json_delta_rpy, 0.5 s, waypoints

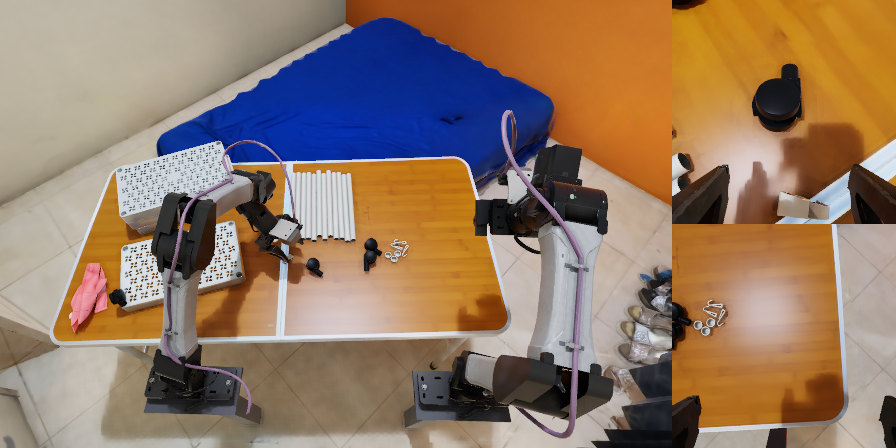R 274 -354 313, 47 0 -88, -2 -100 -1, 90. L 337 104 62, -33 -58 -74, -87 49 1, 61. Camera -137 -37 947, 53 2 -85, 2 -100 -1

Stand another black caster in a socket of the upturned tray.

{"right": {"position": {"x": 0.0, "y": 0.2, "z": 0.1}, "rotation": {"roll": 0.0, "pitch": 0.0, "yaw": 0.1}}, "left": {"position": {"x": 0.5, "y": -20.0, "z": -4.0}, "rotation": {"roll": -2.1, "pitch": 0.3, "yaw": 0.3}}}
